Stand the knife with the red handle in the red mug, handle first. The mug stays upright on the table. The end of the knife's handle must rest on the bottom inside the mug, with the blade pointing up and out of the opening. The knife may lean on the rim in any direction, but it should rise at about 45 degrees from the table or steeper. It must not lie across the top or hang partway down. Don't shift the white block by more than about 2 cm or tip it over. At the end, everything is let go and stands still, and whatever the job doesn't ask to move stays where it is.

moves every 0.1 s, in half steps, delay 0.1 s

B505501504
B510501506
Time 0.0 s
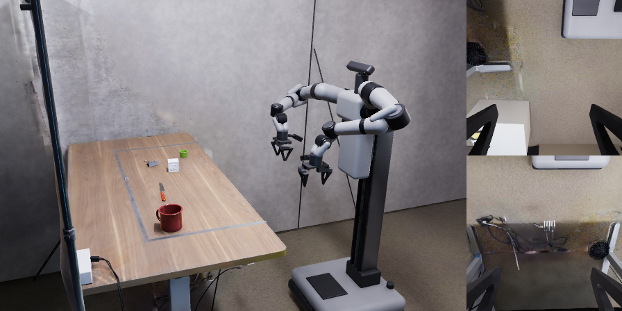C520 R564695781499600497531498405089e598628859 L591696696498600498595502531089e659608662

B515502508
B518502509
B519503510
B519504510
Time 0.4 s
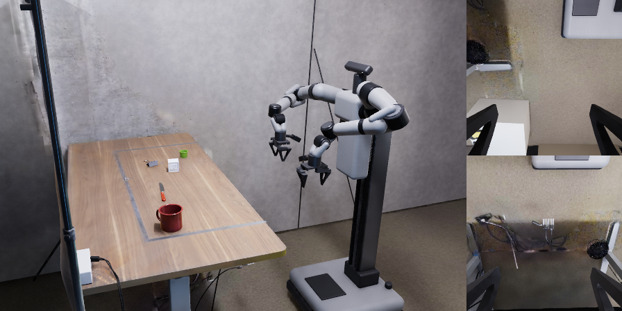C520 R561695778499600497533498406089e594628857 L588696694498600498594502533089e658608661

B519504510
B519504510
B519504509
B519504509
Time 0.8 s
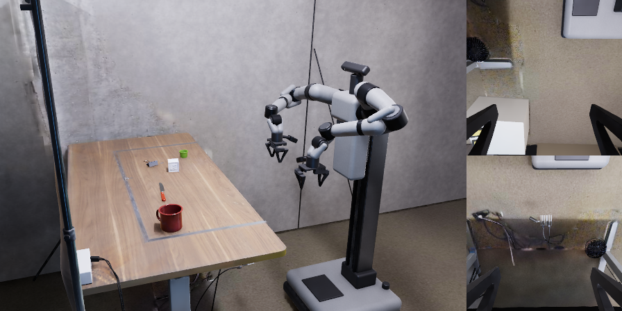C520 R556695774499600497535498406089e588628853 L586696690498600498594502535089e656608659

B519504510
B519504510
B519504510
B519504509
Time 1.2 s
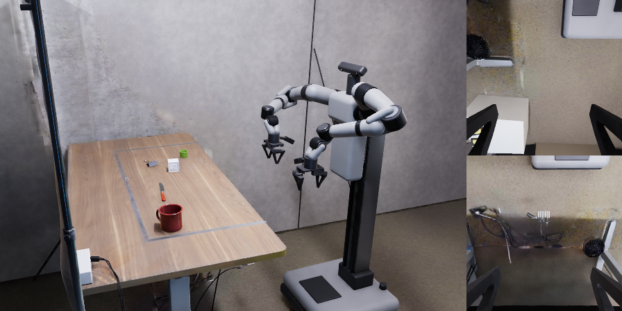C520 R552695769499600497537498407089e582628849 L583696686499600498593502537089e654608657

B519504509
B519504509
B519504509
B519504510
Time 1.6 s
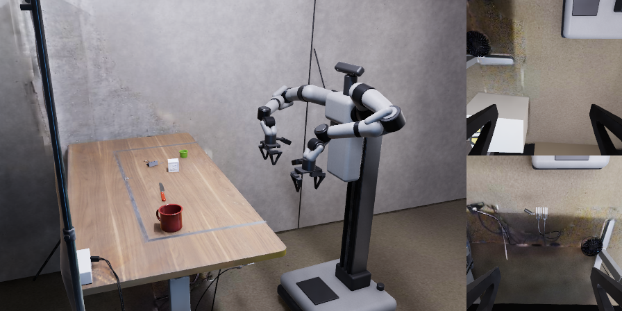C520 R547695765499600497539498408089e575628846 L580696683499600498592502539089e652608654

B519503510
B519503510
B519503510
B519504509
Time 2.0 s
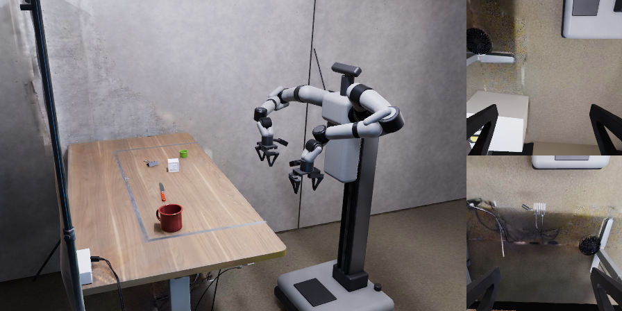C520 R543695760499600497541498409089e569628842 L578696679499600498591502541089e650608652

B519504509
B519504509
B519504510
B519504510
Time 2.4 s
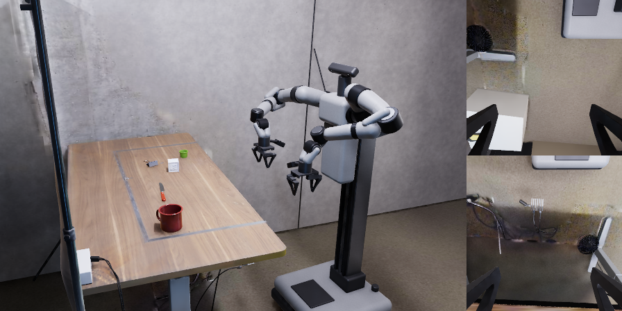C520 R539695756499600497543498410089e564628838 L575696675499600498590502543089e648608650

B519504510
B519504509
B519504509
B519504509
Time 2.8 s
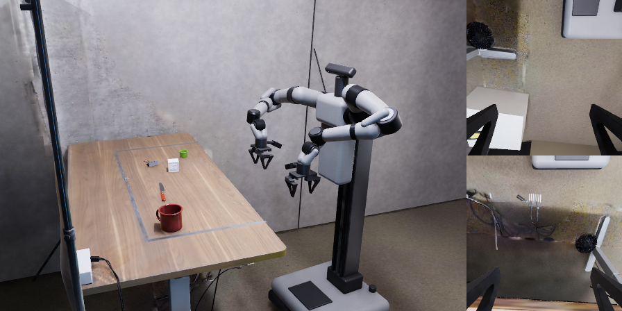C520 R535695751499600497544498410089e558628833 L573696671499600498589502545089e646608647

B519504510
B519504510
B519503510
B519503510
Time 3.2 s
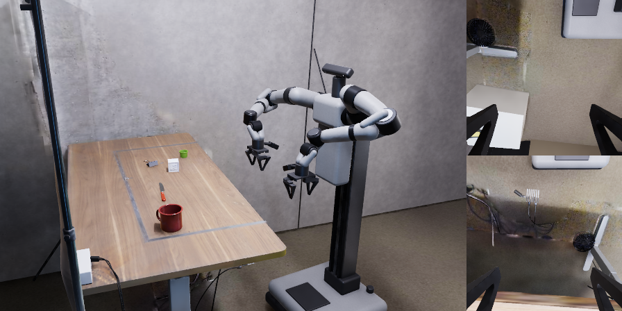C520 R531695746499600497546498411089e552628829 L571696667499600498588502547089e644608645

B519503509
B519504509
B519504509
B519504510
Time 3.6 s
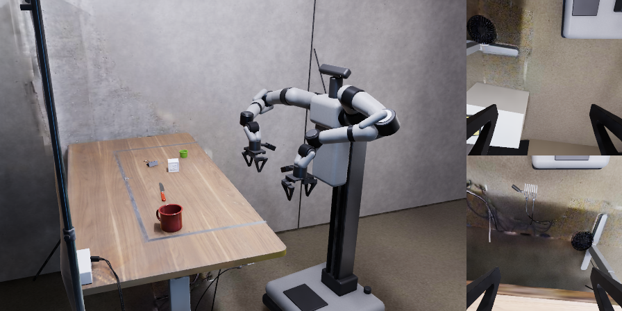C520 R527695741499600497548498412089e547628825 L568696663499600498587502548089e642608642

B519504510
B519504510
B519504510
B519504509
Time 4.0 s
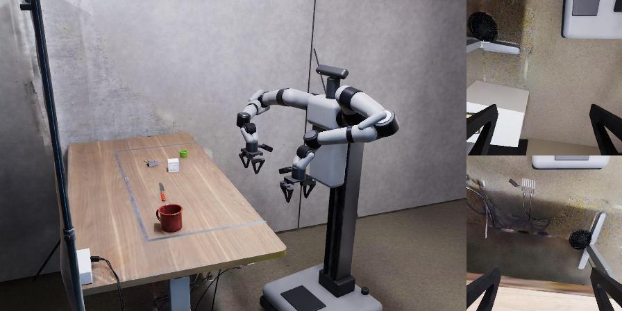C520 R523695736499600497550498413089e541628820 L566696659499600498586502550089e641608640

B519503509
B519503509
B519503510
B519504510
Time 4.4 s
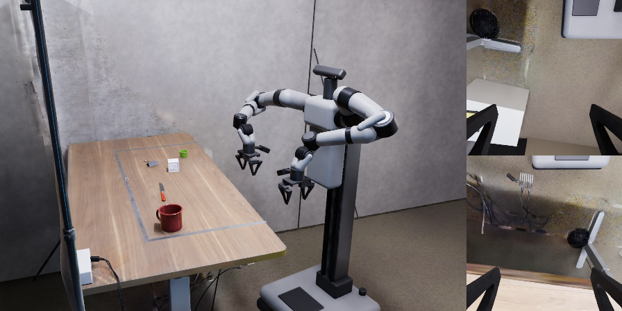C520 R520695731499600497552498414089e536628815 L564696655499600498585502552089e639608637

B519504510
B519504509
B519504509
B519504509
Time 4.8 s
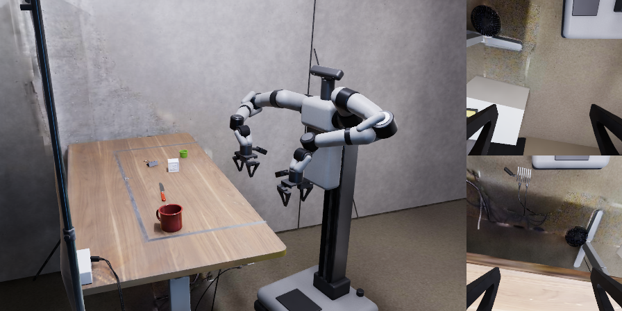C520 R516695726499600497554498416089e530628810 L562696651499600498584502554089e638608635

B519504509
B519503510
B519503510
B520503510
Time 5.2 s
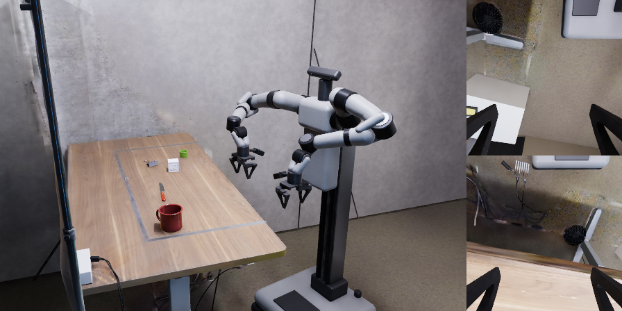C520 R513695721499600497555498417089e525628805 L561696646499600498583502556089e636608632

B520504510
B520504509
B519504509
B519504509
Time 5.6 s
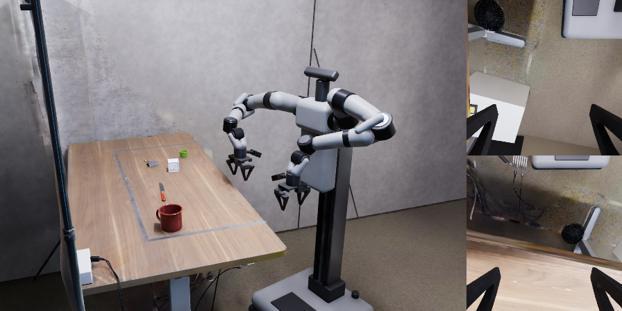C520 R509695715499600497557498418089e520628800 L559696642499600498582502557089e635608629

B519503510
B519503510
B519503510
B519504509
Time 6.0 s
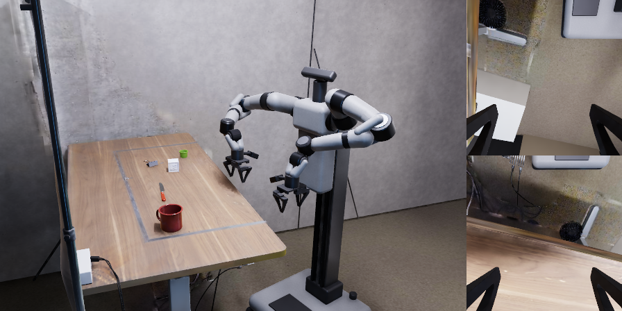C520 R506695710499600497559498419089e515628795 L557696638499600498581502559089e633608627

B519504509
B519504510
B520504510
B520503510
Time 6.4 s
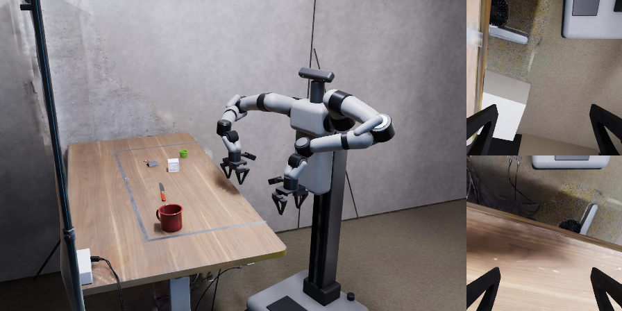C520 R503695705500600497561498420089e510628790 L556696633499600498579502561089e632608624

B520503509
B519503509
B519504509
B519504509
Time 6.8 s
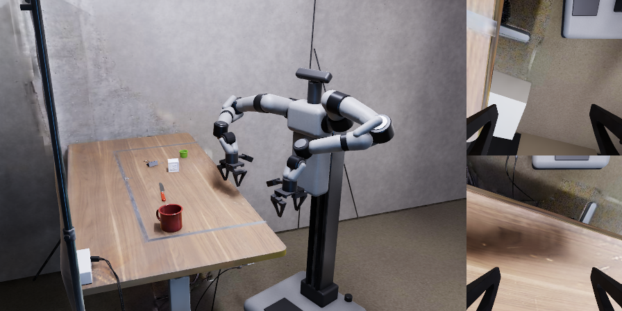C520 R500695699500600497562498422089e505628785 L554696629499600498578502562089e630608621

B519504510
B519503510
B519503510
B519503509
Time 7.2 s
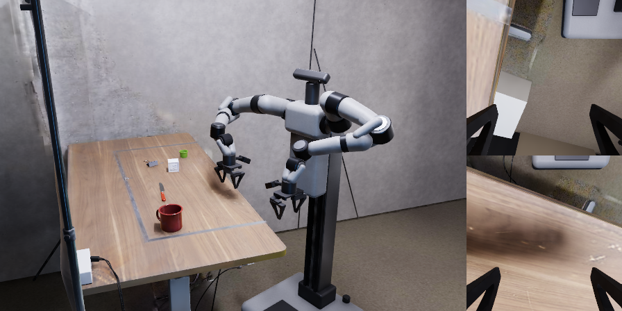C520 R497695694500600497564498423089e501628779 L553696625499600498577502564089e629608618

B520503509
B520504509
B520504510
B519504510
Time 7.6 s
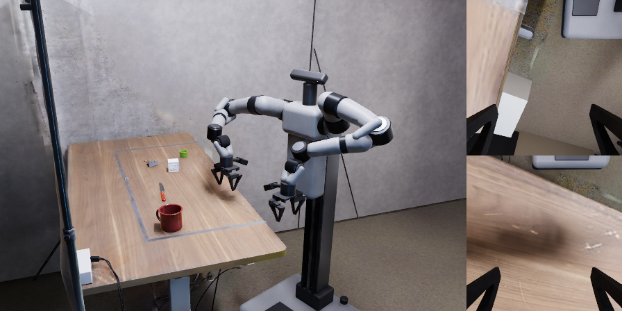C520 R494695688500600497565498424089e496628774 L551696620499600498575502566089e628608616

B519503510
B519503510
B519503509
B520503509
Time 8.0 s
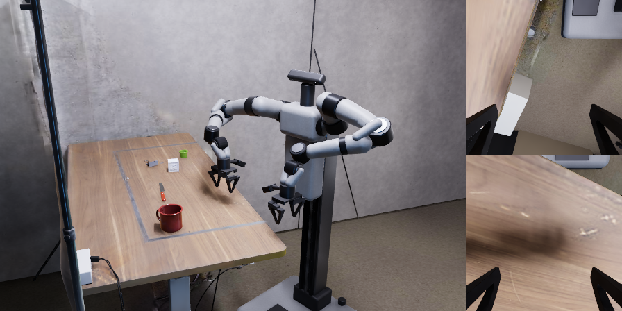C520 R492695682500600497567498426089e492628768 L550696616499600498574502567089e627608613

B520504509
B520504510
B515503507
B509502504
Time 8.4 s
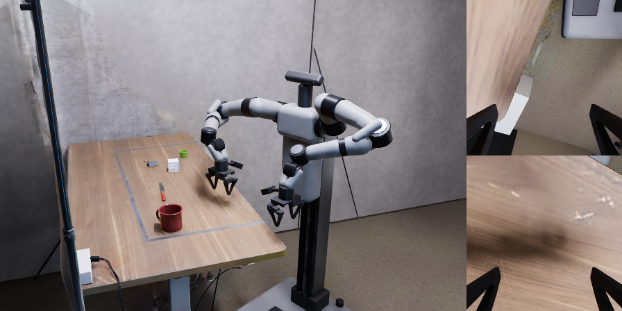C520 R489695676500600497569498427089e488628763 L549696611499600498573502569089e626608610

hold
hold
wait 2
R489496503499510499500
R479494508500518497500
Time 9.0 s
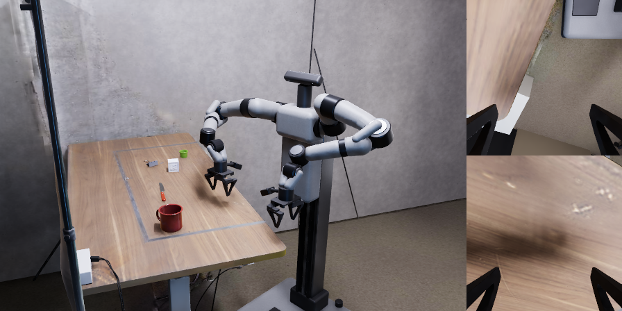C520 R488694676500600496566497425089e487626762 L549696611499600498572502569089e626608609

R479494508500516497500
R482496508498516496500
R475494509498522496500
R469494512500524494500e503458506
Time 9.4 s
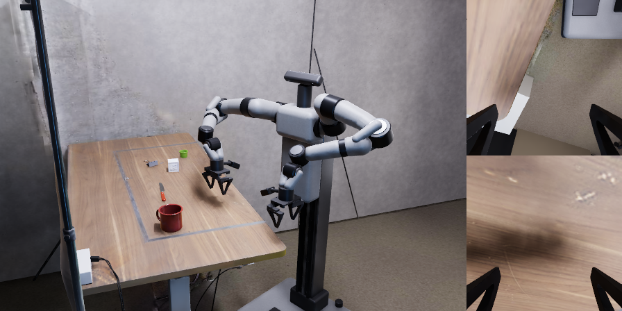C520 R484693677501600495557496418089e487622763 L549696611499600498572502569089e626608609

R473496511500520494500e503462503
R471492508500520497500
R470490505497522497500
R471494508498522496500
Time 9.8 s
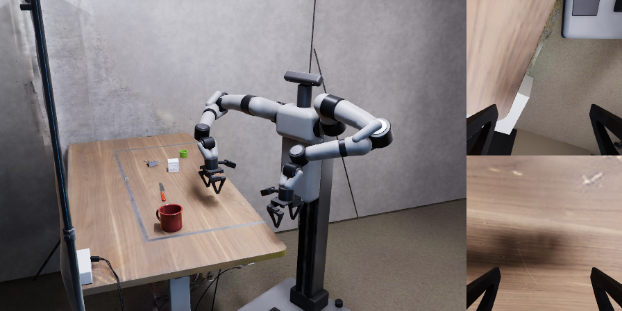C520 R479693679504600495545493411089e488617764 L549696611499600498572502569089e626608609

R473494511500520497500
R473494508498520496500
R472494509498522496500
R468496511498524496500
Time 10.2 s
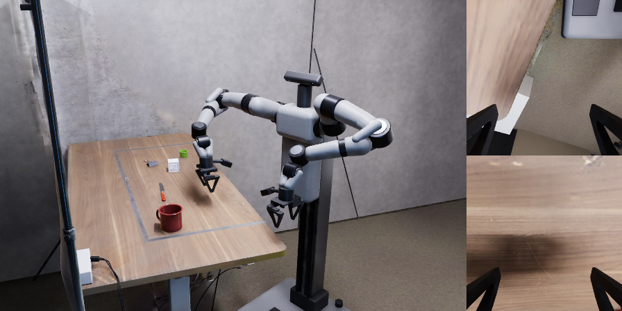C520 R474692681506600494532492405089e489613765 L549696611499600498572502569089e626608609

R472494509498522496500
R471496508498520496500
R471496508498522496500
R469496510498524496500
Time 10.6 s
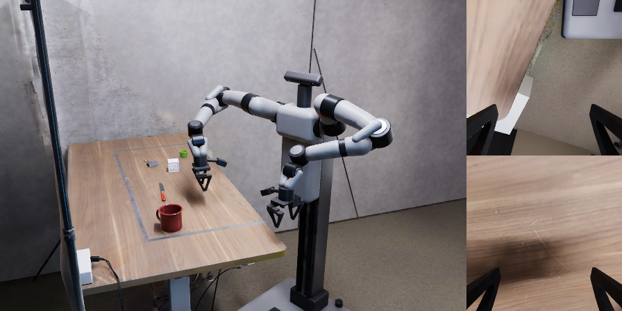C520 R468692682508599492517491402089e490611766 L549696611499600498572502569089e626608609

R473496508498520496500
R473498508498520496500
R472498509498522496500
R471498511498524496500
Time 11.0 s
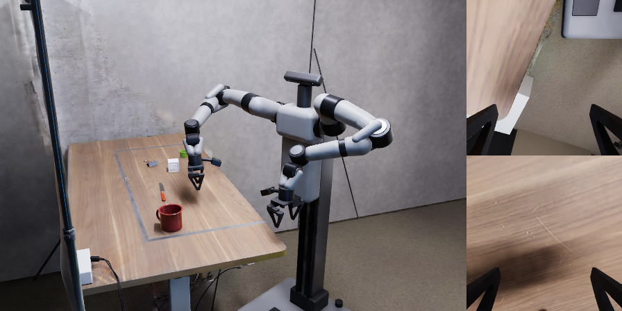C520 R462691684509599490501490401089e490609766 L549696611499600498572502569089e626608609

R475498509498522496500
R475498509498520496500
R472498509498522496500
R469498510498524496500
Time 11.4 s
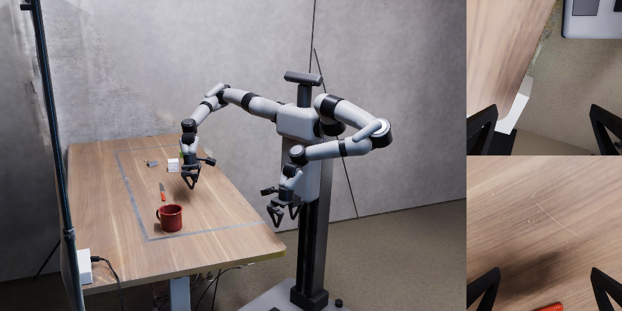C520 R458691686510599488488489401089e490608766 L549696611499600498572502569089e626608609

R473498508498520496500
R473500508498520496500
R473500508498524496500
R472500509498524496500
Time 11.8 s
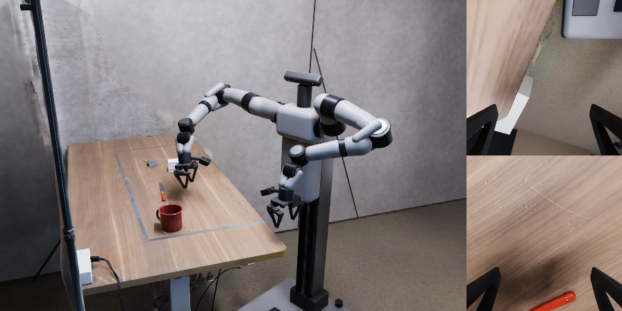C520 R452691688511598486473489404089e490608766 L549696611499600498572502569089e626608609

R478500506498520496500
R475500506498520496500
R475500506497522494500
R472500509497526494500
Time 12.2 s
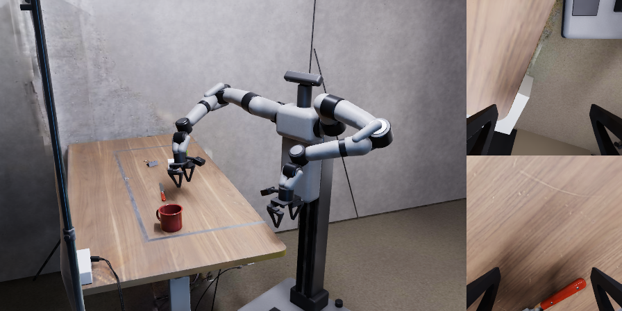C520 R447691690511598484460490409089e490608766 L549696611499600498572502569089e626608609

R479500505498520496500
R479500505498520496500
R476500505497524494500
R471502508498526496500
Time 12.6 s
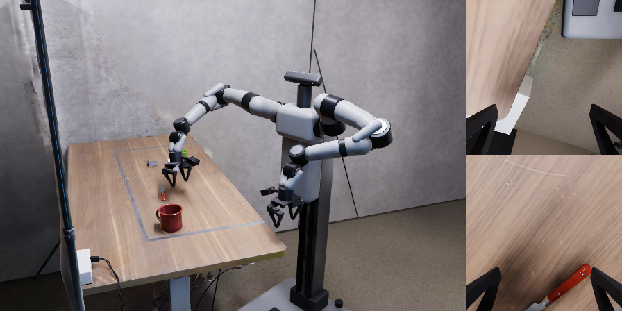C520 R442691691511598481446490417089e490609766 L549696611499600498572502569089e626608609

R483500503499516499500
R484500502497518497500
R477500504497526494500
R472502509498528493500
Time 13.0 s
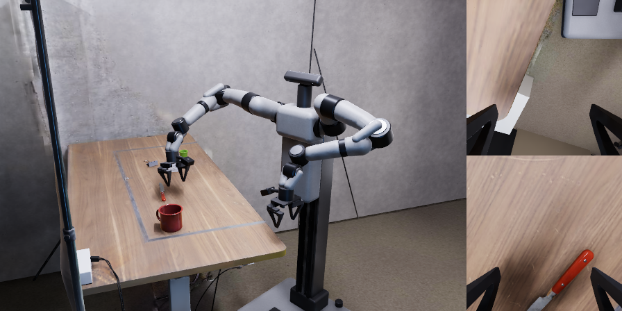C520 R438692693511597479434491426089e490609766 L549696611499600498572502569089e626608609

R478502506497526494500
R480502503497524494500
R479500502498522496500
R483500501497518497500
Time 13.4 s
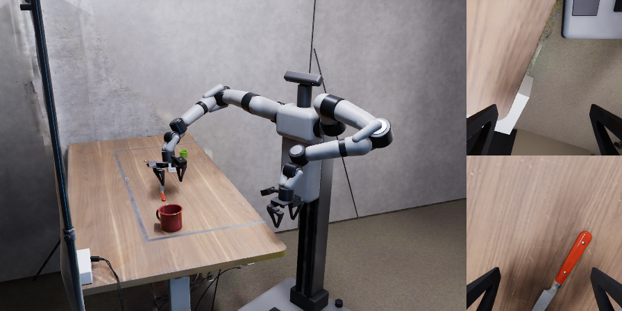C520 R434693694510597477421494439089e490610765 L549696611499600498572502569089e626608609

R486500500497518497500
R484500502497520497500
R484500502498520496500
R486500500497518497500
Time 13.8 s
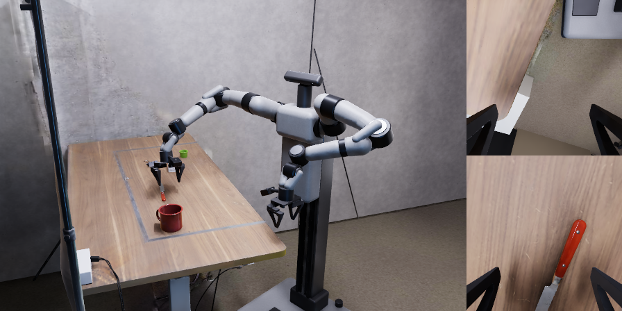C520 R431693695510596475415495448089e489611765 L549696611499600498572502569089e626608609

R490500502497514497500
R490498502499514499500
R489500500500516497500
R487500499497518497500
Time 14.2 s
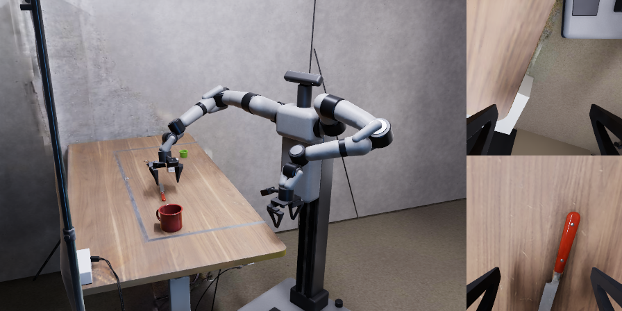C520 R429693696508596474410496457089e489612765 L549696611499600498572502569089e626608609

R490500499496518496500
R489500500497518497500
R489500500499516499500
R490502499499516499500
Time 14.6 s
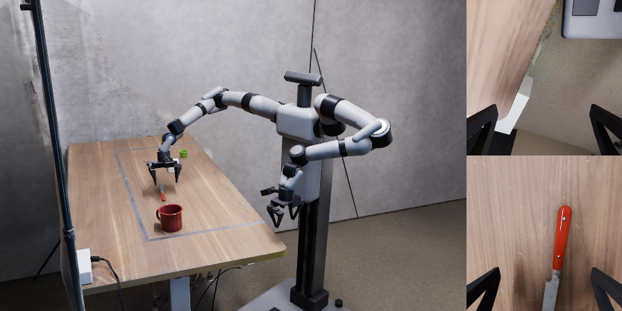C520 R428694696507596472405498468089e489613764 L549696611499600498572502569089e626608609

R489502500497516497500
R490502502498516496500
R490502502498516496500
R494500497499510499500
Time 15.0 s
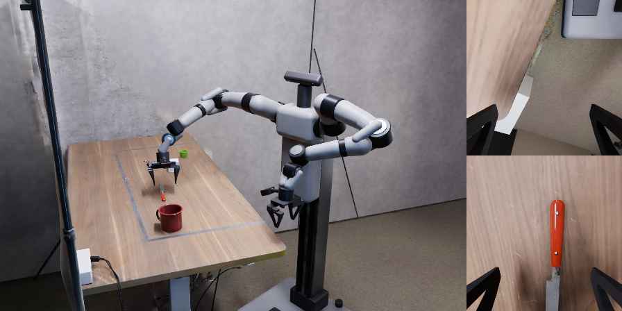C520 R426695697507595471402501479089e488614764 L549696611499600498572502569089e626608609

R494498497
R497498497
R497498497
R497498497
R497498497
hold
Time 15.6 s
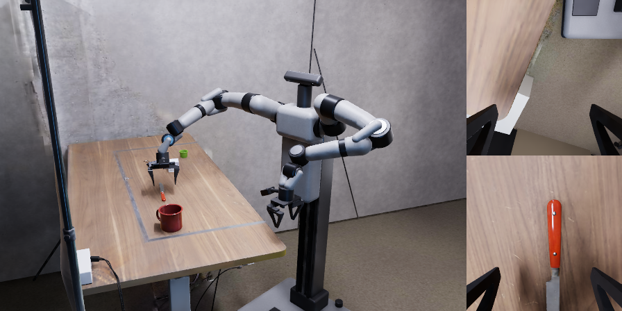C520 R426695697506595471402500479089e488615763 L549696611499600498572502569089e626608609

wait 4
R494508500499498501486
R489516500499496499486
R492516500500496500493
R500520500501496499486
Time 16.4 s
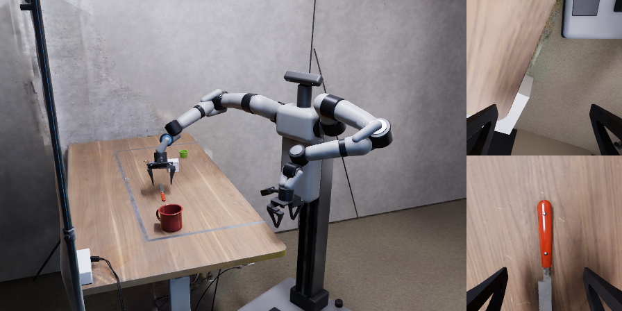C520 R423695696505595469402499480074e488616763 L549696611499600498572502569089e626608609

R503524500501496499486
R500524503501496499493
R500522503
R501518501
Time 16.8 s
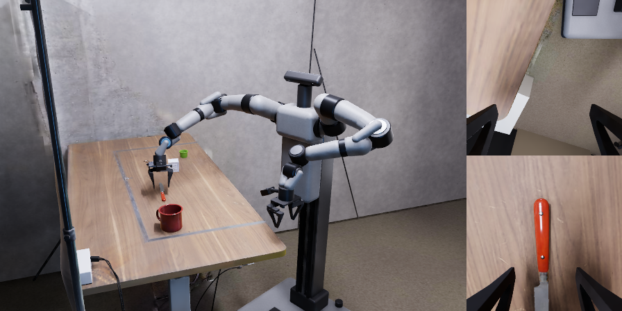C520 R422699696505595469402499479059e487619762 L549696611499600498572502569089e626608609

R504516501500496497486
R503516503500496497486
R502516504501498499492
R506516503
